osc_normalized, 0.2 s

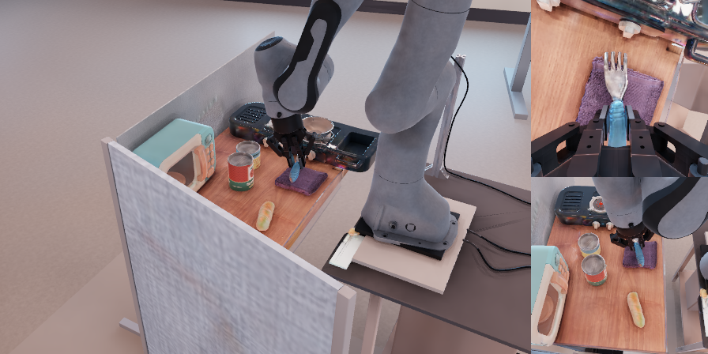R 273 -38 60, -21 -9 -97, -94 -26 22, 17. Camera -233 1043 864, 39 -71 -58, -88 -48 0

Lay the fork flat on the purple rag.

[-0.026, 0.011, -0.037, 0.000, 0.000, 0.000, 1.00]
